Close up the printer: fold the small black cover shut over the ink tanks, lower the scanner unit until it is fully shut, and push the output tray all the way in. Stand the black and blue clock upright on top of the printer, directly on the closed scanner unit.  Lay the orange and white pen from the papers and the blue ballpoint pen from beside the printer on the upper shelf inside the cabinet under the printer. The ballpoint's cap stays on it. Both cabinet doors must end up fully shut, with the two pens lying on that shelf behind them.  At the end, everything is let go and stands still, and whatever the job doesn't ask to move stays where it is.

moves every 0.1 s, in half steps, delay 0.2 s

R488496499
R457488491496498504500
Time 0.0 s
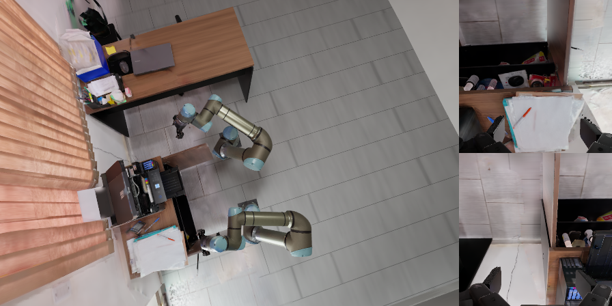C579 R409861357456589488528500404087 L455861180456589486526498403087

R410478480491494505500
R361474462485490508500
R324480440483488508500
R297494411479486508500
R286512378477486508500
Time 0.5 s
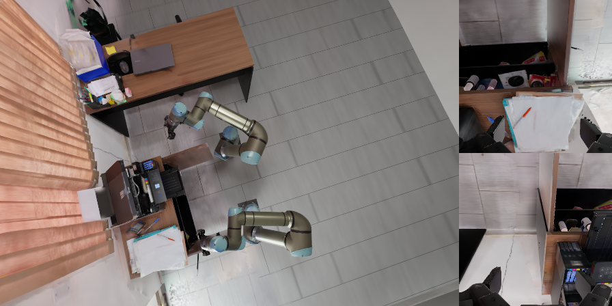C579 R387857351453586479532494406087 L455861180456589486526498403087

R287534350475484505500
R306556327475484503500
R335570321478484502500
R372574331480486500500
R409566359484488498500
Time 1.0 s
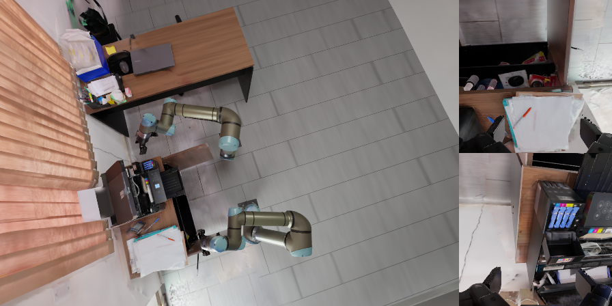C579 R342866318454578458544479413087 L455861180456589486526498403087

R446546407490492499500
R477522457
R493506489
hold
hold
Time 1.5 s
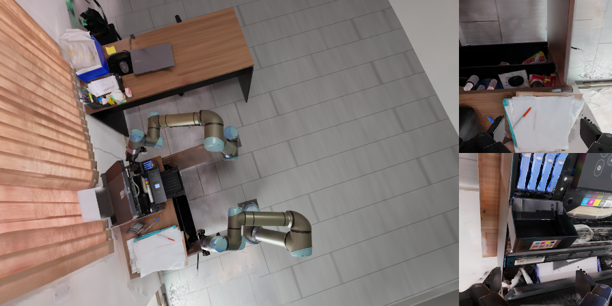C579 R330875299457575450548472417087 L455861180456589486526498403087

hold
R496508496500500500480
R493518491500500500480
R491526489500500500462
R491528489500500500478
R491528489500500500462
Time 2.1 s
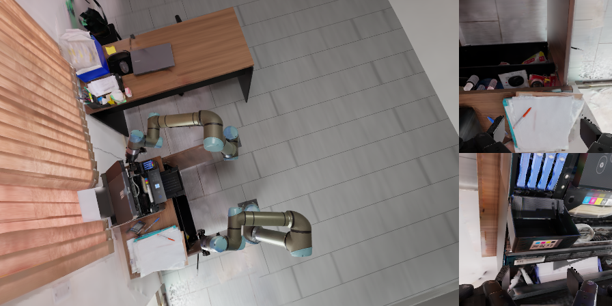C579 R329877297456575450549473417066 L455861180456589486526498403087

R491528489500500498478
R493530489500500498461
R493528489500500498476
R505516494500500500473
R516508502500500500488
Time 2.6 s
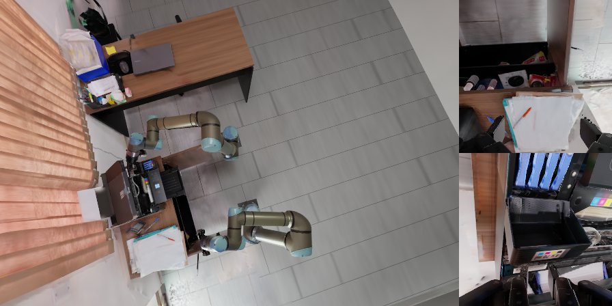C579 R327883295457575450548472417011 L455861180456589486526498403087

R527494507500500500493
R527486509
R529484511
R529488511
R529488511
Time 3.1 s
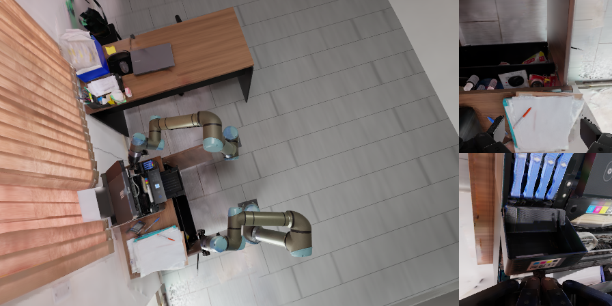C579 R331882296457575450549472417000 L455861180456589486526498403087

R529488511
R531490513
R531490513
R531494511
R531494511
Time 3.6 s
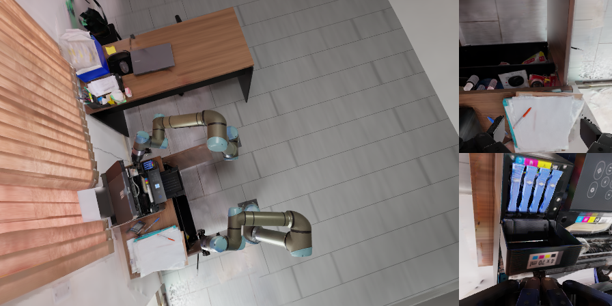C579 R338880298457575450549472417000 L455861180456589486526498403087

R531498511
R531498513
R531502511
R533502512
R531506511
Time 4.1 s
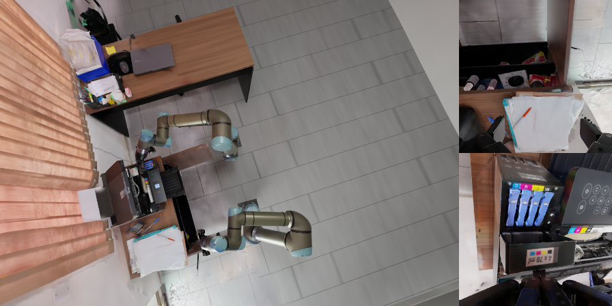C579 R345880300457575450549472417000 L455861180456589486526498403087

R529506511
R519504508
R517504508
R517506508
R519508508
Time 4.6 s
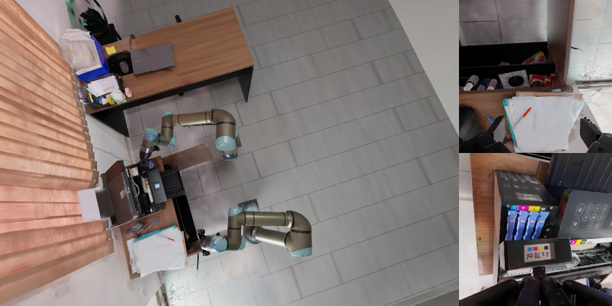C579 R350880302457575450549472417000 L455861180456589486526498403087

R517508506
R515508506
R515510506
R511508505
R509508505
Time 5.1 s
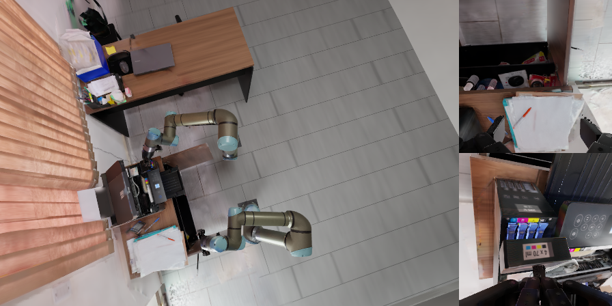C579 R353883303457575450548472417000 L455861180456589486526498403087

R508508505
R509508505
R508508503
R508506503
R506506503
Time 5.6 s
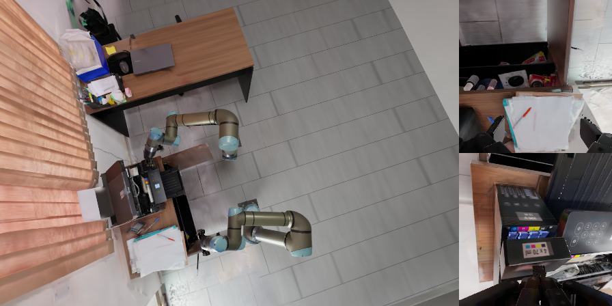C579 R355885304457575450548472417000 L455861180456589486526498403087

R506504503
R504504502
R504504502
R504506502
R504506502
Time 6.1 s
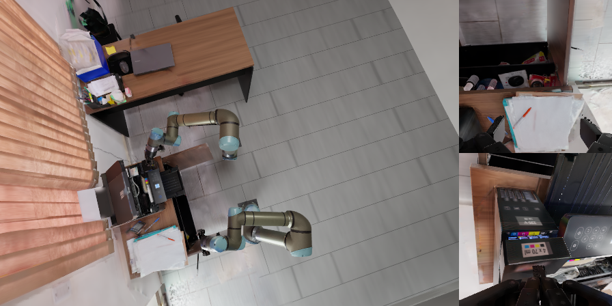C579 R356886304457575450548472417000 L455861180456589486526498403087

R504504502
R504504502
R504504502
R502506502
R502504502
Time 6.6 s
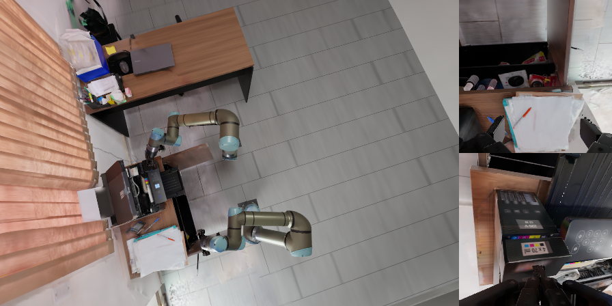C579 R357887304457575450548472417000 L455861180456589486526498403087

R504504502
R504506502
R504506502
R502506502
R502506502
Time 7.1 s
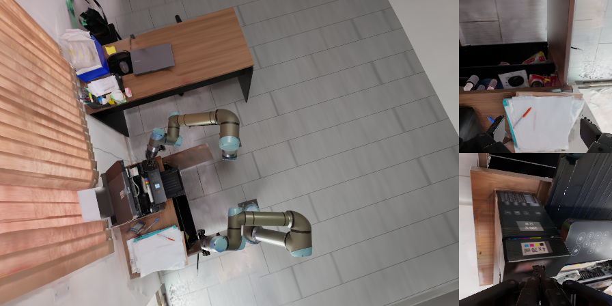C579 R357887304457575449549472417000 L455861180456589486526498403087

R504506502
R504506502
R502506502
R502506502
R502506502
R502506502
R502506502
R502506502
R502506502
R502506502
R502506502
R498496500
R487474490502502498500
R472436479506504497500
R462398464508504497500
R463370454509504495500
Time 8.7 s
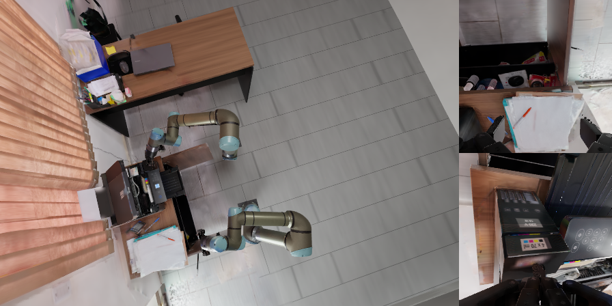C579 R355883303457576451548473416000 L455861180456589486526498403087

R470354444508504497500
R483342440510506497500
R497342439510506499500
R510350443510506499500
R519372452508506499500
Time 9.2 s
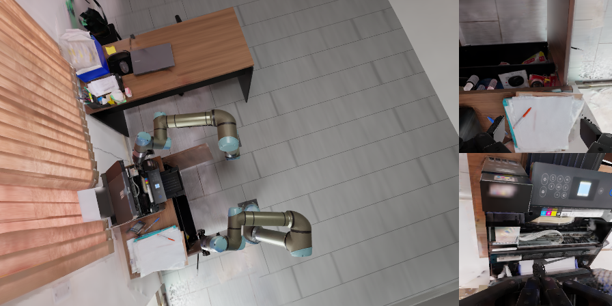C579 R349850291457580459544478413000 L455861180456589486526498403087

R520400464506504499500
R516438480
R507472491
R502494498
hold
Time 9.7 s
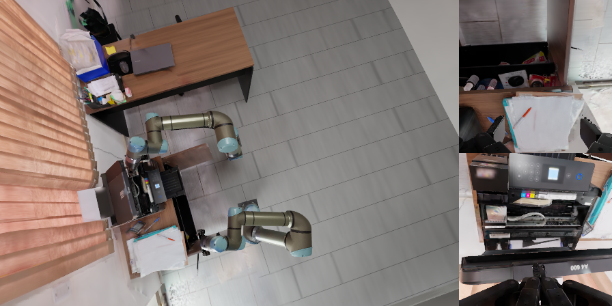C579 R352829283456582463541482411000 L455861180456589486526498403087

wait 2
R490502497
R479502492
R469502487
R469502487
R471502487
R471502487
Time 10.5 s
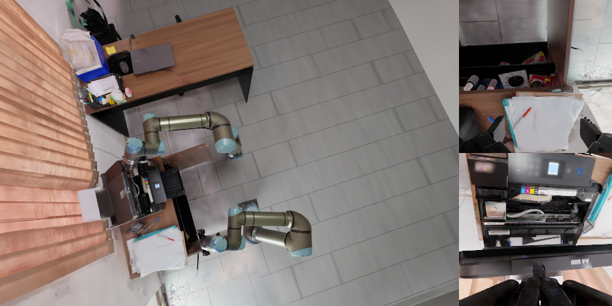C579 R348829281456582463541482411000 L455861180456589486526498403087

R471500487
R469502487
R469500487
R471504487
R471506487
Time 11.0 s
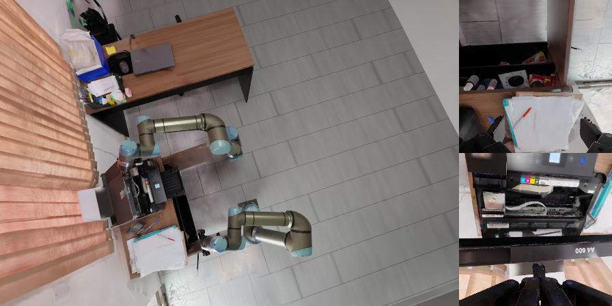C579 R341830278456582463541482411000 L455861180456589486526498403087

R471508487
R473512489
R475516489
R477520491
R481524492
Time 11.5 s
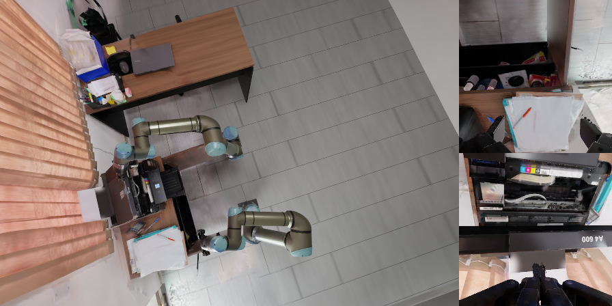C579 R335832276456582463541482411000 L455861180456589486526498403087

R489528495
R492532495
R500532500
R508530503
R515528506
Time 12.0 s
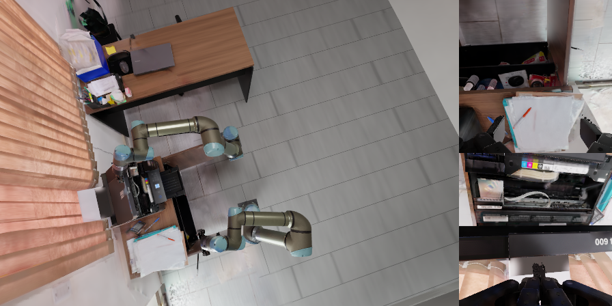C579 R332838275456582463541482411000 L455861180456589486526498403087

R519522506
R521522508
R521524508
R519524508
R519524508
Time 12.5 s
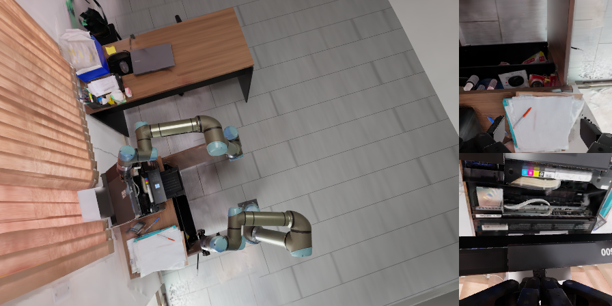C579 R336844276456582463541482411000 L455861180456589486526498403087

R521522508
R521524508
R519524508
R519526508
R517524508
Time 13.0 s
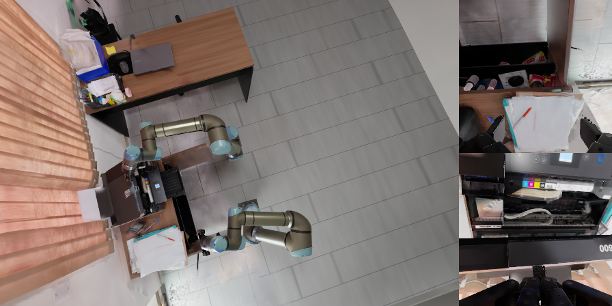C579 R340850277456582463541482411000 L455861180456589486526498403087

R519526508
R517526508
R517528508
R515526506
R515526506
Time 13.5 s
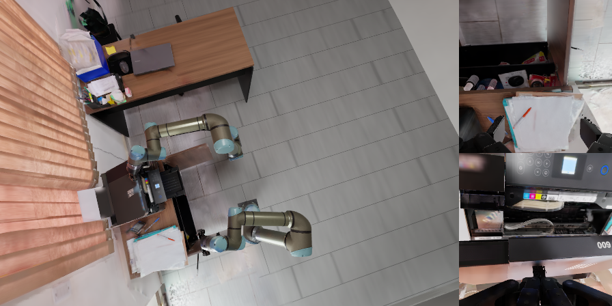C579 R344856279456582463541482411000 L455861180456589486526498403087

R513526506
R513528508
R513528508
R513530506
R511530505
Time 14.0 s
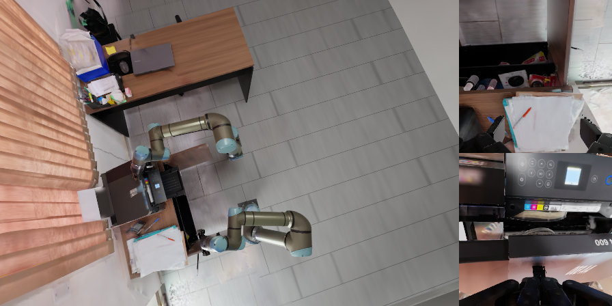C579 R347863280456582463541482411000 L455861180456589486526498403087

R511530505
R511528505
R510528503
R508530503
R508530503
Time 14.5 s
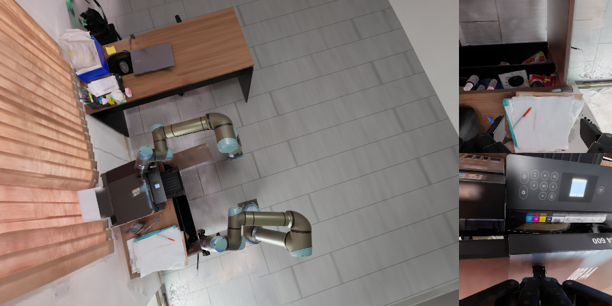C579 R350869281456582463541482411000 L455861180456589486526498403087

R508528503
R506524503
R504520502
R504518502
R504518502
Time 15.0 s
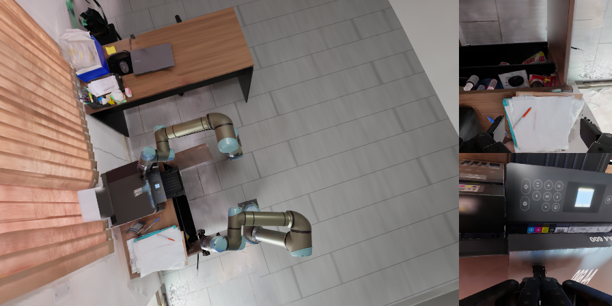C579 R351876281456582463541482411000 L455861180456589486526498403087

R504518502
R502514502
R502514502
R502514502
R502512502
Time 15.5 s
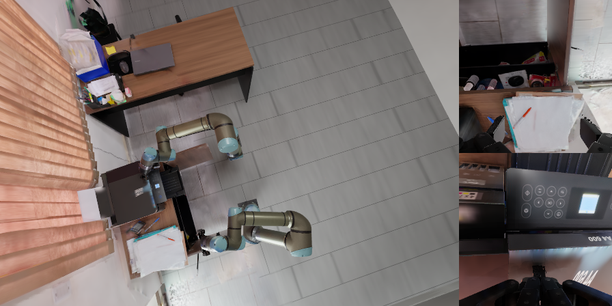C579 R352879281456582463541482411000 L455861180456589486526498403087

R502512502
R500510502
R500512502
R500510502
R502510502
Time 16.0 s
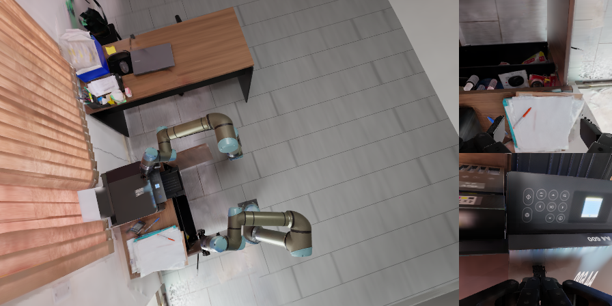C579 R352881281456582463541482411000 L455861180456589486526498403087

R502510502
R500508502
R500508502
R500508502
R500508502
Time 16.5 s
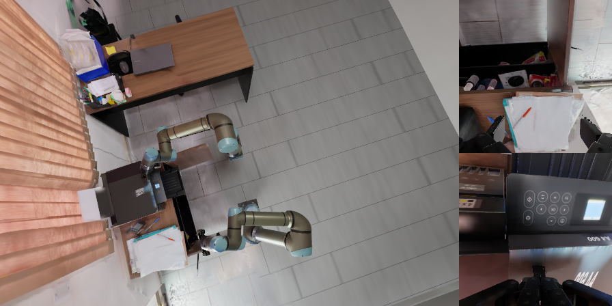C579 R352883281456582463541482411000 L455861180456589486526498403087

R500508500
R500510500
R502510500
R502510502
R502508502
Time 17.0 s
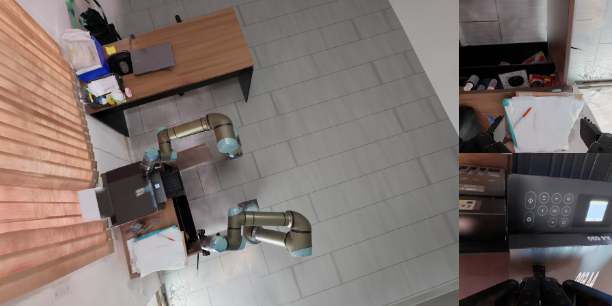C579 R352884281456582463541482411000 L455861180456589486526498403087

R502506500
R502506502
R502506502
R502506502
R502506502
R502506502
R502506502
R502506502
R502506502
R502506502
R502506502
R502506502
R502506502
R502506502
R508502501500502502500
R527488497501502510500
R555468494502504520500
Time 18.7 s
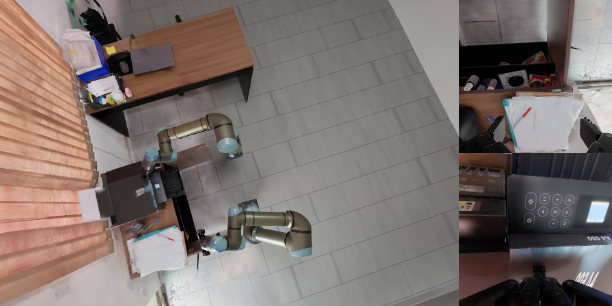C579 R352884281455581463541482411000 L455861180456589486526498403087

R583442491500504532500
R607428496498506540500
R627422502495508546500
R638420511493508547500
R643426520489510545500
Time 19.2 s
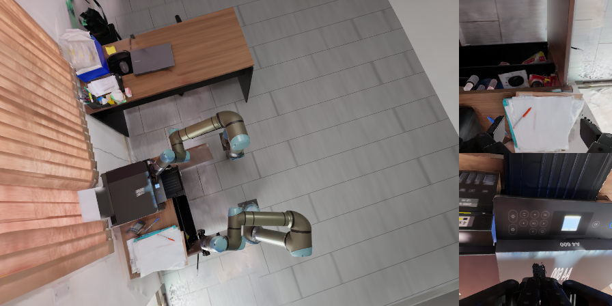C579 R370873280436568464541491409000 L455861180456589486526498403087

R636436527487508541500
R623450530486508537500
R597462529489506529500
R564478521490504519500
R529490509495502508500
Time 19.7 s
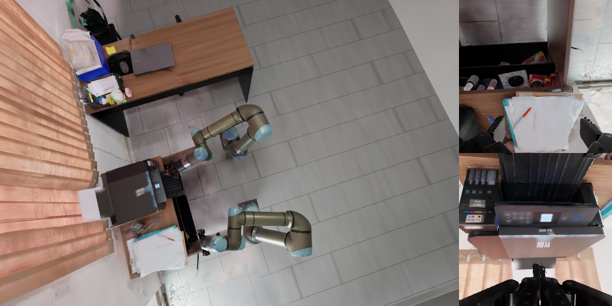C579 R399859286416541464537495407000 L455861180456589486526498403087

R508498503
hold
hold
hold
R499526492500500498500
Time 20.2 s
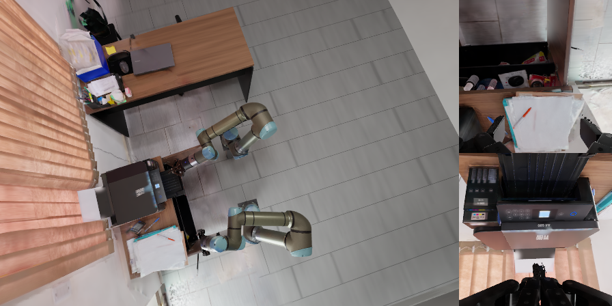C579 R403858287414537464536495407000 L455861180456589486526498403087

R503598472503502490500
R519692452508506481500
R548756447513508473500
R577762460517508476500
R589724482516506482500
R571648496513504489500
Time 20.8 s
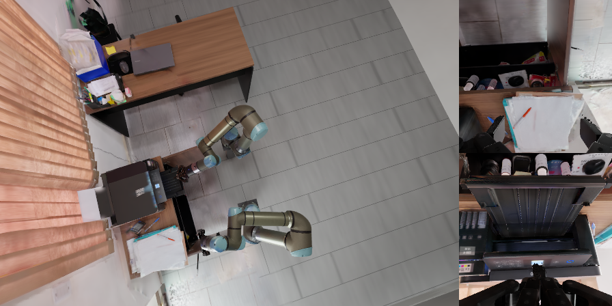C579 R410897279419551471532496405000 L455861180456589486526498403087

R536568502507502495500
R510516501
hold
hold
hold
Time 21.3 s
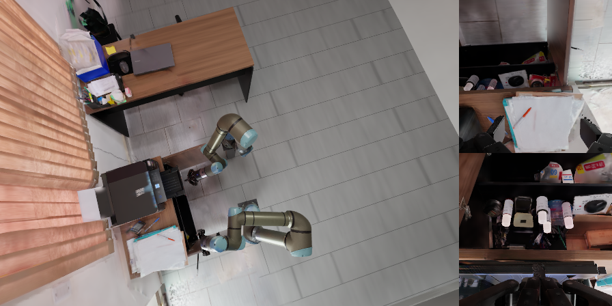C579 R418916278421556475530500405000 L455861180456589486526498403087

R492506497
R481512494
R471512491
R469510489
R469504489500500504500
R469504489
R469500490
R469500490500500502500
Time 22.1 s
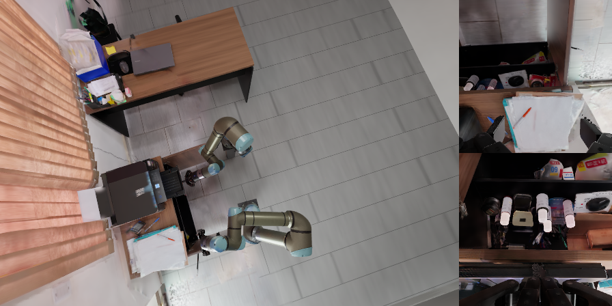C579 R412918276420555475530500405000 L455861180456589486526498403087

R469500489500500504500
R469502489
R467502488498500504500
R467500490
R467500490498500504500
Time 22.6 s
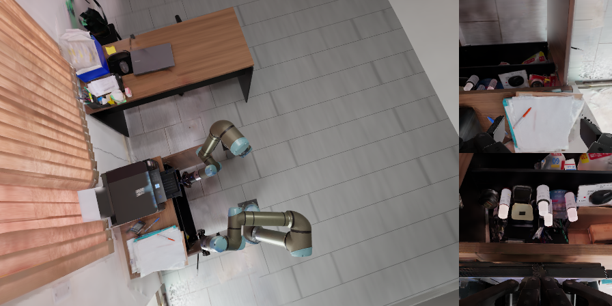C579 R405918274419553475530500405000 L455861180456589486526498403087

R469500490
R469502489500500504500
R469500489
R469500489500500504500
R469500490
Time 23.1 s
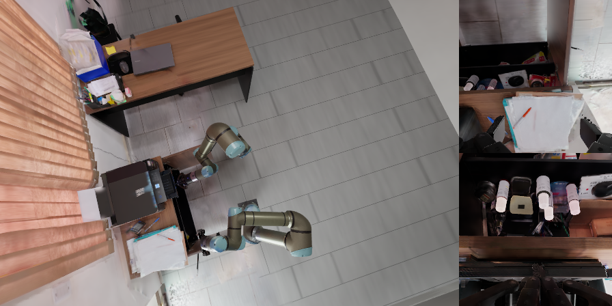C579 R398918271418550474530500405000 L455861180456589486526498403087

R469502489500500504500
R469502489
R469502489500500504500
R469500490
R479502494
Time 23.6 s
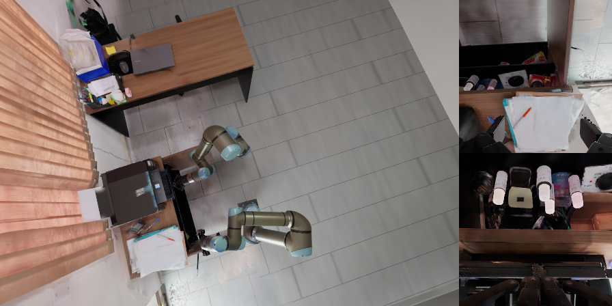C579 R392918269417548474530500405000 L455861180456589486526498403087

R481500494500500502500
R481502494
R479500494
R481502494500500502500
R483502494
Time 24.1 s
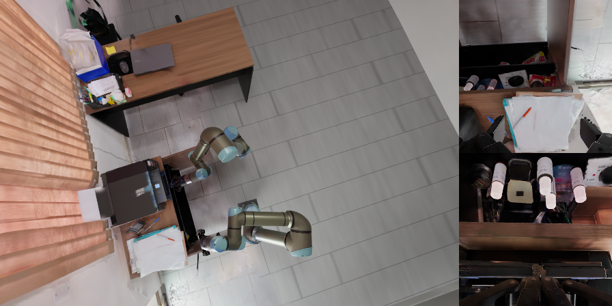C579 R387918267416547474530500405000 L455861180456589486526498403087

R483502494
R485500494498500502500
R486502496
R486502496
R488502497
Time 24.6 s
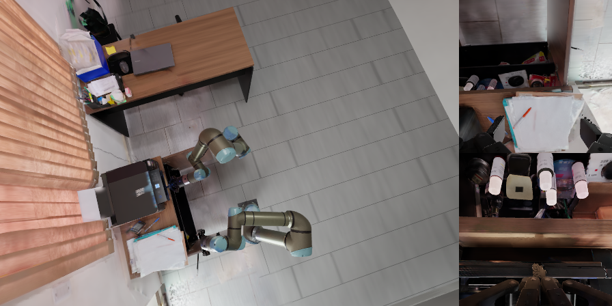C579 R383918266415545473530500405000 L455861180456589486526498403087

R489500495
R490500497
R490502497500500502500
R492502499
R492502497
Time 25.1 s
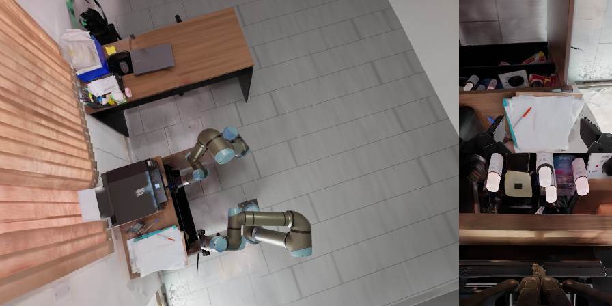C579 R381918265415545473530500405000 L455861180456589486526498403087

R494500497
R492500497
R494502499
R492502499
R494502497
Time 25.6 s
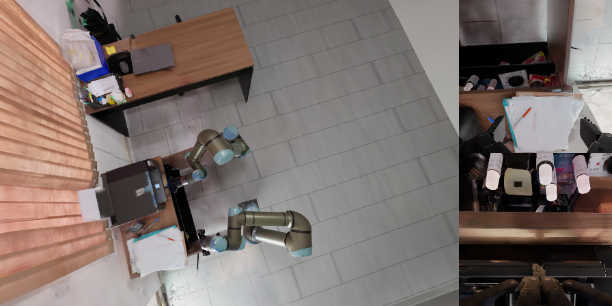C579 R380918265415545473530500405000 L455861180456589486526498403087

R492502497
R494502497
R494502497500500502500
R494502497
R492502497
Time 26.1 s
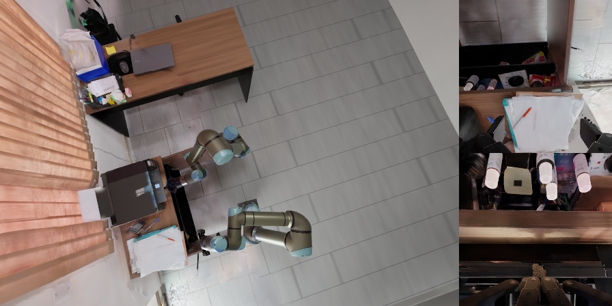C579 R379918264415544473530500405000 L455861180456589486526498403087

R494500499
R496500500
hold
hold
hold
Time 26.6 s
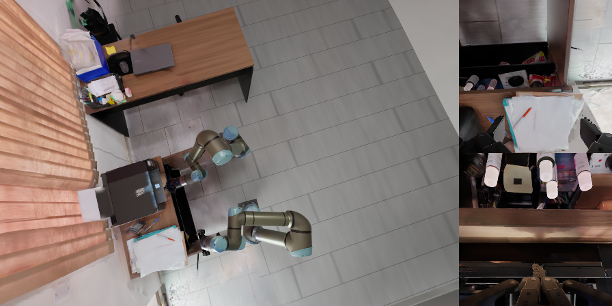C579 R378918264414544473530500405000 L455861180456589486526498403087

R500500500504496498500
R502500500515486496500
R508500501527472491500
R518500504536460486500
R531498508538450482500
R545494511536444482500
R555492512530442483500
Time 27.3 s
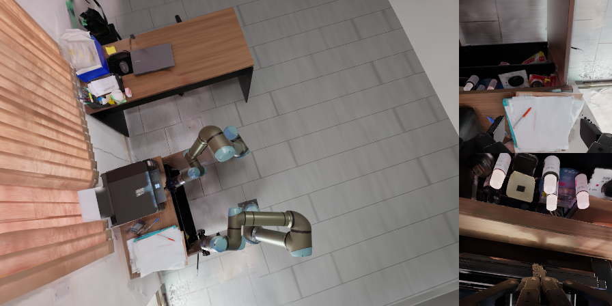C579 R381918265425557465551515415000 L455861180456589486526498403087

R557490510521448488500
R551490510513458491500
R536492506509474495500
R518496504504488496500
R506500501
